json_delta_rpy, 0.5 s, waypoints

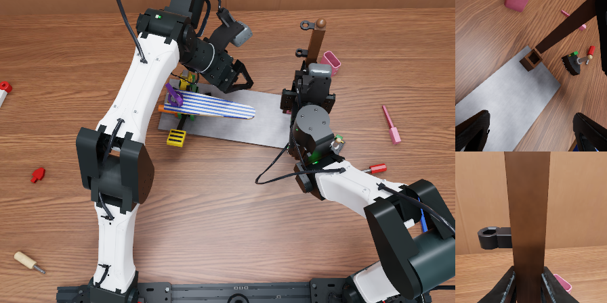R 450 -150 210, 99 -16 -3, -16 -99 5, 20. L 451 -3 182, 2 -70 -71, -76 -48 45, 69. Camera 27 32 912, 33 -1 -95, -2 -100 0

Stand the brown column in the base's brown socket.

{"right": {"position": {"x": -2.5, "y": 6.9, "z": -5.7}, "rotation": {"roll": 2.6, "pitch": -1.3, "yaw": -0.2}, "grip": 0.00}, "left": {"position": {"x": -1.5, "y": -1.3, "z": -1.2}, "rotation": {"roll": -0.3, "pitch": 0.3, "yaw": -0.3}, "grip": 0.75}}
